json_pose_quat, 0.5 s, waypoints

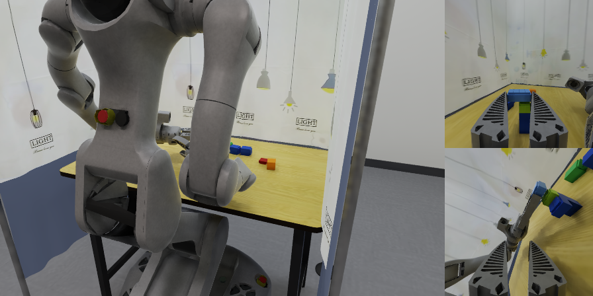R 355 120 93, 53 85 1, 33 -20 -92, 60. L 489 68 101, 32 -95 0, -95 -32 0, 65. Camera -604 -440 529, 86 35 -38, 37 -93 0
{"right": {"position": [0.355, 0.120, 0.093], "rotation": [0.630, -0.703, 0.054, -0.326], "gripper": 0.060}, "left": {"position": [0.489, 0.068, 0.101], "rotation": [0.413, 0.574, -0.413, 0.575], "gripper": 0.065}}

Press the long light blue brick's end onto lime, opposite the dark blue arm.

{"right": {"position": [0.355, 0.119, 0.092]}, "left": {"position": [0.490, 0.070, 0.097], "rotation": [0.412, 0.575, -0.413, 0.573], "gripper": 0.025}}
